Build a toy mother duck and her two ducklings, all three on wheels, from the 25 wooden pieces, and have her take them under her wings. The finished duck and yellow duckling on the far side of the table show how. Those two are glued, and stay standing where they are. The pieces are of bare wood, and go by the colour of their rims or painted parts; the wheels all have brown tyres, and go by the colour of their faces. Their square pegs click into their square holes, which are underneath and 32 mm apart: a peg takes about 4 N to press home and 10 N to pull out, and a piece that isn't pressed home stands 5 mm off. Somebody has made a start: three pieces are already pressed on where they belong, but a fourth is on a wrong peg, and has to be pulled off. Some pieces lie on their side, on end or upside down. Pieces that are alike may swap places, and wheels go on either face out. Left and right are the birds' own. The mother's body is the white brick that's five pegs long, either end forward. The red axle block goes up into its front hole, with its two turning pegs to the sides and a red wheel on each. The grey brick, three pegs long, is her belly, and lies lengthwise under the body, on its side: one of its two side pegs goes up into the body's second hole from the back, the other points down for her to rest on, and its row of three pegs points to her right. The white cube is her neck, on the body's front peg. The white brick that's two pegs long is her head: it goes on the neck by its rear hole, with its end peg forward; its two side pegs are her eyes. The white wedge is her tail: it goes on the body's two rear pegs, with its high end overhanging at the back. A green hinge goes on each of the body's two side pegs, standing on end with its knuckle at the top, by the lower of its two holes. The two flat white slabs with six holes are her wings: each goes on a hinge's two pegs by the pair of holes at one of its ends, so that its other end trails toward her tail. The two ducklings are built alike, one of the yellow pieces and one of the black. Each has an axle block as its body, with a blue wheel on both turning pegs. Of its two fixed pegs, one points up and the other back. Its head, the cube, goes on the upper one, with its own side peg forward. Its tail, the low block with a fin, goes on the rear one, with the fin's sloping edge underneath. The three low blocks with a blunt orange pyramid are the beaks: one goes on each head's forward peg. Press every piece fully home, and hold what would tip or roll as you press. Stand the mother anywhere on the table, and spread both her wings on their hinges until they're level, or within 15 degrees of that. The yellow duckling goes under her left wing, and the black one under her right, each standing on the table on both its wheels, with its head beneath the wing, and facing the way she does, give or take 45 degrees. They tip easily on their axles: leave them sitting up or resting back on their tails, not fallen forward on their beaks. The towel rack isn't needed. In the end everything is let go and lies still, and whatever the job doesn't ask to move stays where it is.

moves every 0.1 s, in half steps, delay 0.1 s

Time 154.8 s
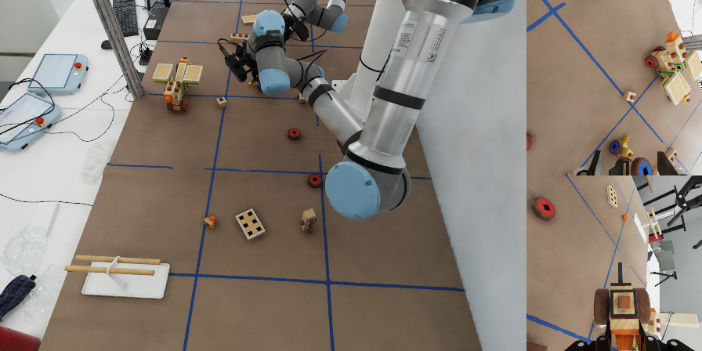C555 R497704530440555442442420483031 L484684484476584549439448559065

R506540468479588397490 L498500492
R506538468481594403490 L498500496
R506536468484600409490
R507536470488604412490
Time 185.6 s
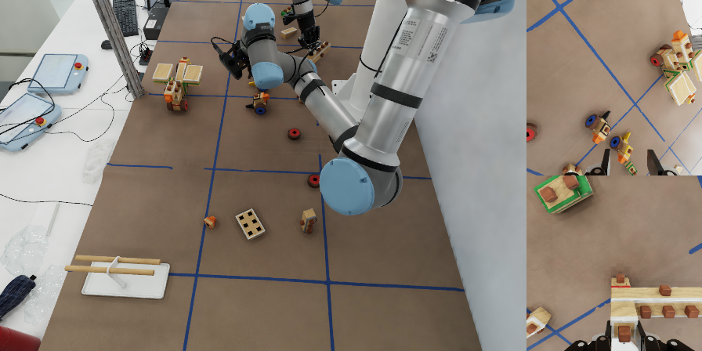C555 R555729578530593478562499579031 L483681485485586548432456559045

R433406439498458548490 L481464559499488448500
R410406418497444566490 L486488551500492462500
R393416399498430582490 L492504536499494478500
R380424388498424590490 L495512524499498488500
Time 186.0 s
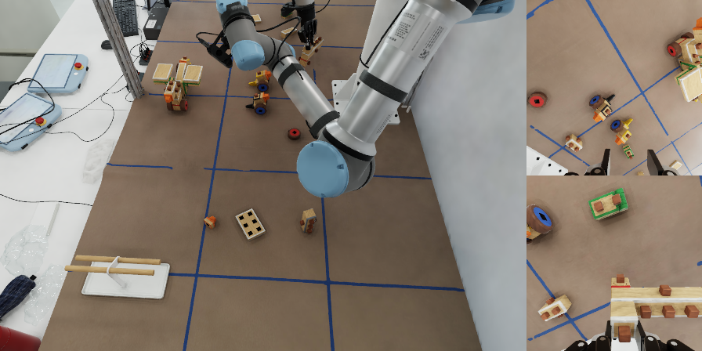C555 R548719572517597480549509587031 L480676492502588547421473555045

R374430380499420596490 L499510514
R372434376499418598490 L500508508
R370436372499418598490 L502506506
R372438370497416600490 L502504504
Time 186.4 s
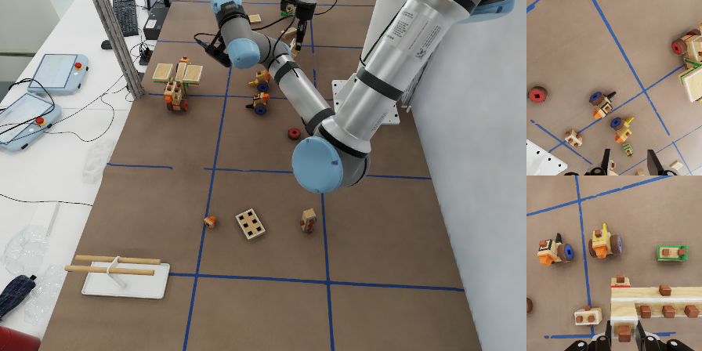C555 R533710558485597479511522597031 L480677494505588547420475554045

R372440370499416600490
R372440370497416600490
R374440372499418600490
R374440372497418600490
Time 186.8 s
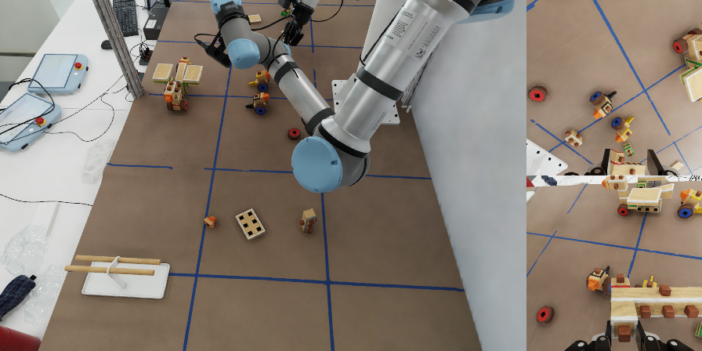C555 R517703543456584467468520593031 L480677495505588547420476554045

R376442374497420598490
R376442376497420598490
R387446391498430588490
R399452405498438580490
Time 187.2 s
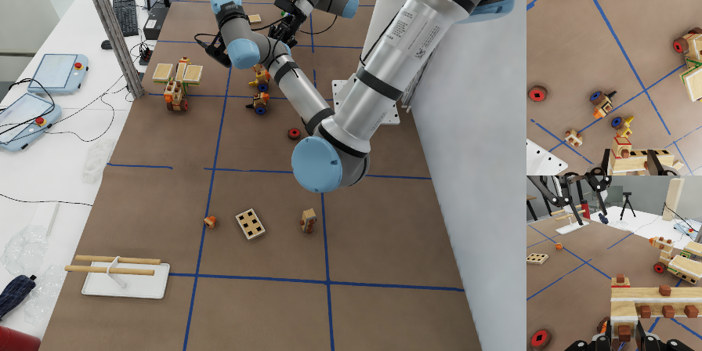C555 R503697527442562447433501575031 L480677495505588547420476555045

R422462428499452562490
R443472447498464546490
R462480466499476530490
R477488479499486518490
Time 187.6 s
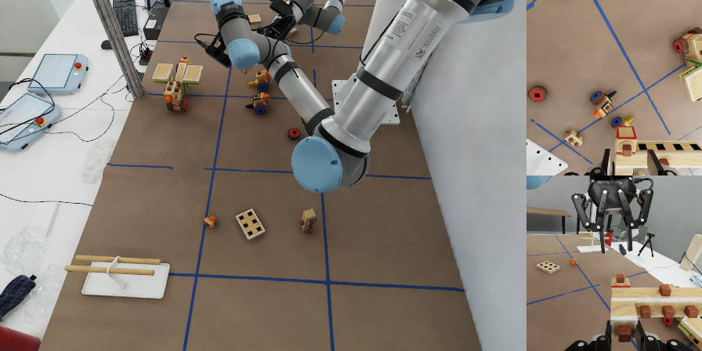C555 R493692517440545434421481558031 L480677495505588547420476555045

R487492489500494510490
R492496494
R496498498
R496498500
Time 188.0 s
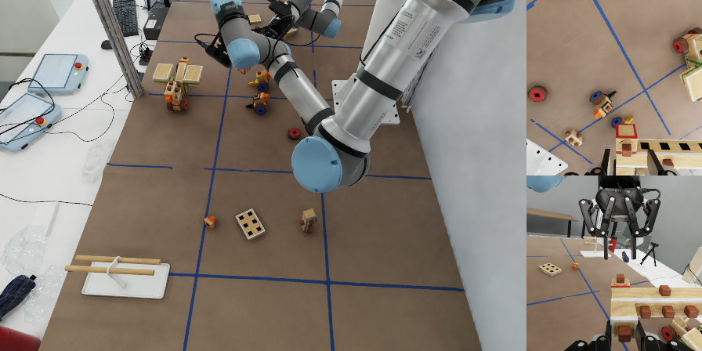C555 R491691515441541431420476555031 L480677495505588547420476555045

R496498500
hold
hold
hold
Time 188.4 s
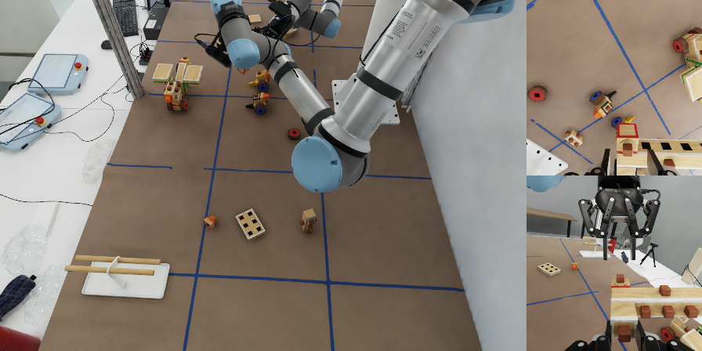C555 R491691515440541431420476555031 L480677495505588547420476555045

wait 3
L498508504
L498516508502500502500
L499532516
L501546524
L501556530
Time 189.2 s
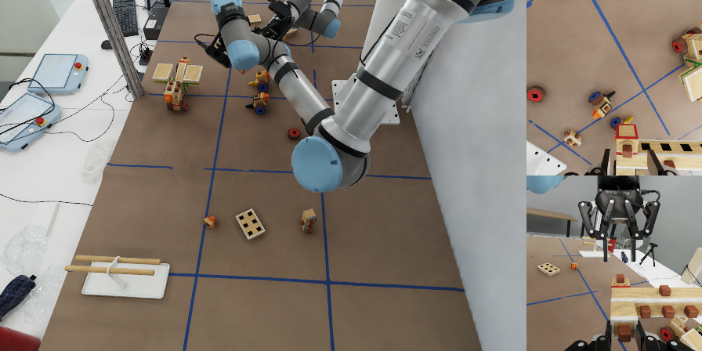C555 R491691515440541431420476555031 L480679495505588548420475554045

L504562532
L504558532
L504552532
L503542526
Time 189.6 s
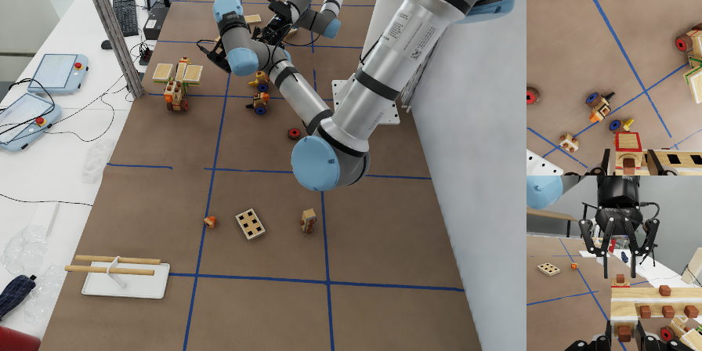C555 R491691515440541431420476555031 L480685499504588548420475554045

L503532522
L503524516
L505516512
L504510508
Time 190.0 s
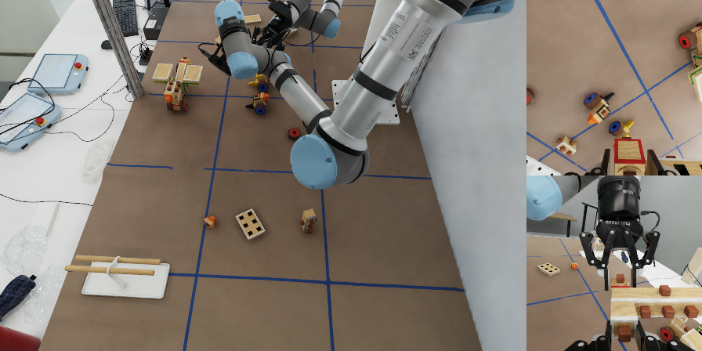C555 R491691515440541431420476555031 L480689501504588548420475554045

L502506506
L502504504502500500460
L502502504502500500460
L502502504502500500460
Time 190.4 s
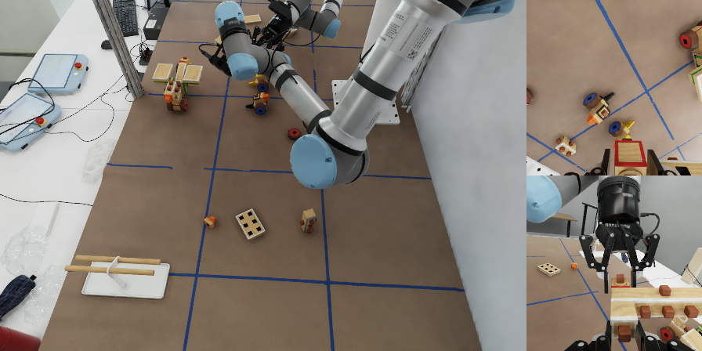C555 R491691515440541431420476555031 L480690501504588548420474554045

hold
L502502500500500500468
L502502500500500500468
L502500500500500500468
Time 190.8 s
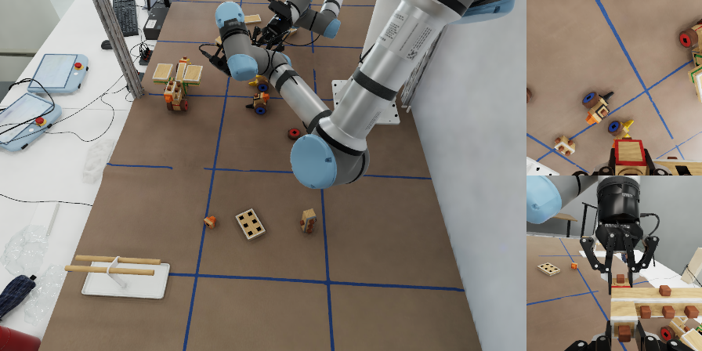C555 R491691515440541431420476555031 L480690502504587549420474554032

hold
R500500498500500500514
R500500498500500500514
R502500500500500500514
